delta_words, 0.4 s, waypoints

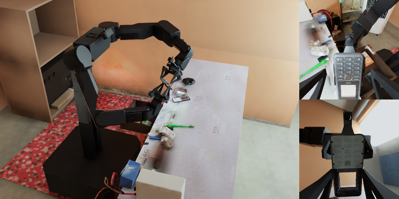R 99 998 1605, 50 -71 50, 71 1 -71, 50. L 101 956 1609, -60 50 -62, -72 0 70, 78. Camera 1167, 0 56 83, 100 0 0

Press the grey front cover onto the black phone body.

R right 0 close 41 L left 5 down 2 near 4 tipaway 0 open 1
